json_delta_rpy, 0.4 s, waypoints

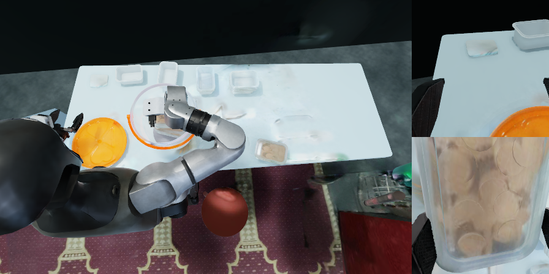R 239 -157 142, 15 17 -97, 99 -5 15, 72. L 295 211 111, 93 -25 -29, -25 -97 3, 82. Camera -17 -239 764, 27 -2 -96, -9 -100 0

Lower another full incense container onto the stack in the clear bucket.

{"right": {"position": {"x": 2.0, "y": -0.2, "z": -10.8}, "rotation": {"roll": -0.1, "pitch": -0.5, "yaw": -0.4}, "grip": 1.00}, "left": {"position": {"x": 0.0, "y": 0.1, "z": 0.1}}}
